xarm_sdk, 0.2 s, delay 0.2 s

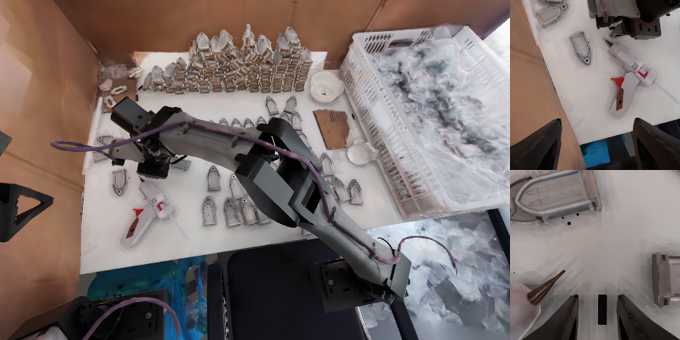R 341 219 14, 6 49 -87, 99 -12 0, 26. L 197 300 243, 40 -10 -91, -25 -97 0, 50. Camera 72 -1 548, 40 -12 -91, -15 -99 6
right.set_servo_cartesian([340.6, 219.3, 14.2, -180.0, -29.4, 83.1])
right.set_gripper_position(247)
left.set_servo_cartesian([197.3, 299.7, 242.8, -179.9, -24.6, -14.4])
left.set_gripper_position(476)

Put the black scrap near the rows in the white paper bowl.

right.set_servo_cartesian([340.0, 216.0, 6.3, -179.4, -28.8, 82.1])
right.set_gripper_position(201)
left.set_servo_cartesian([197.5, 299.6, 242.8, -179.9, -24.6, -14.4])
